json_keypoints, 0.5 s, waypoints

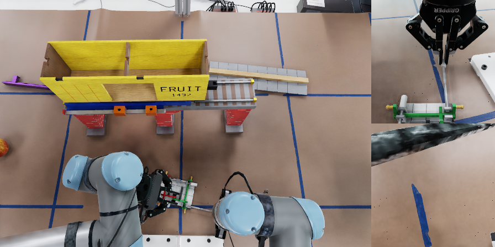R 183 -126 28, 0 0 -100, -98 22 0, 8. L 228 13 43, -16 -69 -71, -97 22 0, 26. Camera 188 -17 806, 35 -1 -94, -1 -100 1
{"right": {"points": [183.3, -125.6, 147.8, 197.2, -128.6, 27.8, 169.6, -122.4, 27.8]}, "left": {"points": [246.5, 96.0, 127.5, 205.4, 18.4, 42.6, 249.9, 8.2, 42.7]}}

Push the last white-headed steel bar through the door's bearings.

{"right": {"points": [185.3, -118.3, 147.9, 195.1, -120.6, 27.9, 175.5, -116.2, 27.9]}, "left": {"points": [246.6, 96.1, 127.5, 217.6, 15.7, 42.7, 237.6, 11.1, 42.7]}}
